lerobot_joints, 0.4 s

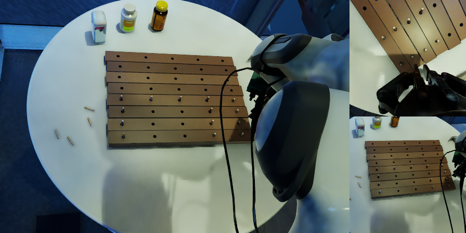R joints -12 30 -14 -113 24 138 77, 560 -248 85, 7 12 -99, 87 -49 0, 17. Camera 105 192 850, 48 -22 -85, -6 -98 21
{"j1.pos": -12.0, "j2.pos": 30.0, "j3.pos": -14.5, "j4.pos": -113.1, "j5.pos": 23.9, "j6.pos": 138.4, "j7.pos": 77.1, "grip.pos": 20}

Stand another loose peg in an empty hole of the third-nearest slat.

{"j1.pos": -26.0, "j2.pos": 30.5, "j3.pos": -9.8, "j4.pos": -111.0, "j5.pos": 37.0, "j6.pos": 130.4, "j7.pos": 59.0, "grip.pos": 20}
